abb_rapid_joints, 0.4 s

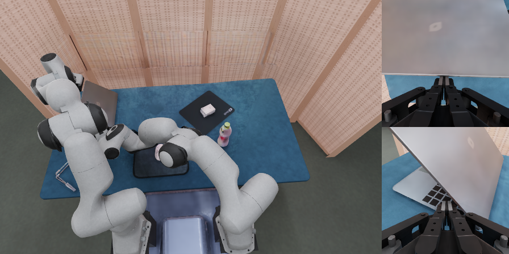R joints 39 73 26 -59 -121 149 65, 541 462 42, 75 43 -51, 50 -87 0, 1. L joints 19 43 10 -77 -8 122 74, 678 577 163, 5 3 -100, -100 0 -5, 1. Camera -183 -26 1176, 53 -3 -85, -6 -100 0
T_ROB_R: MoveAbsJ [39.1,73.0,25.7,-59.3,-120.7,148.6,65.3], vmax, fine, tool0;
T_ROB_R: g_MoveTo 1.4;
T_ROB_L: MoveAbsJ [18.5,42.6,9.9,-76.7,-7.6,122.2,74.3], vmax, fine, tool0;
T_ROB_L: g_MoveTo 1.4;

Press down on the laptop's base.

T_ROB_R: MoveAbsJ [39.7,76.8,26.4,-53.5,-119.1,149.8,61.8], vmax, fine, tool0;
T_ROB_R: g_MoveTo 0.0;
T_ROB_L: MoveAbsJ [18.5,42.7,9.9,-76.6,-7.6,122.2,74.3], vmax, fine, tool0;
T_ROB_L: g_MoveTo 0.0;
